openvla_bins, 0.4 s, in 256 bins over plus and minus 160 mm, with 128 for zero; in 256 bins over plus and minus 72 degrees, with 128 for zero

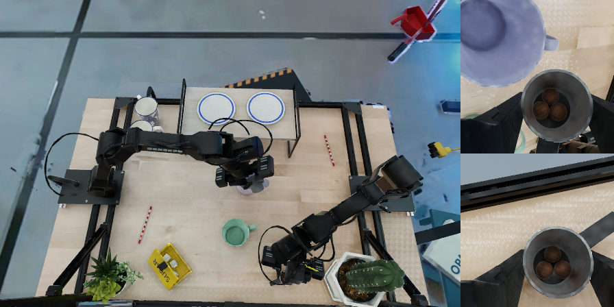R 177 390 915, -16 86 48, -97 -23 8, 45. L 77 89 912, 52 47 71, 85 -24 -47, 45. Camera 1026, 0 -40 -92

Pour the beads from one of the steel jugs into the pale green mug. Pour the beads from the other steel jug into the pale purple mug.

117 105 99 134 117 127 0 126 126 136 101 142 124 0
